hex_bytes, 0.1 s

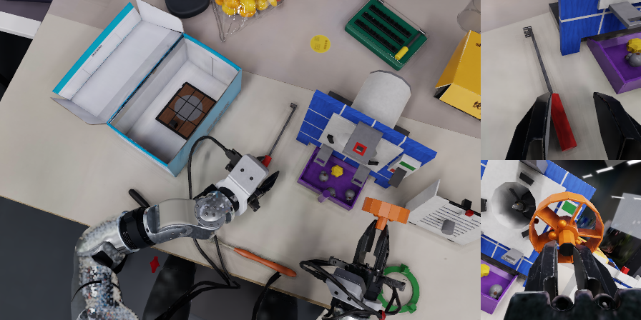R 218 662 76, 31 -23 92, 77 -52 -38, 13. L 51 761 204, 63 47 62, 69 3 -72, 33. Camera 807, 0 96 28, 100 0 0

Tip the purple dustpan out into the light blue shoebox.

800800800800800800FFF81582B81673B7F786897F
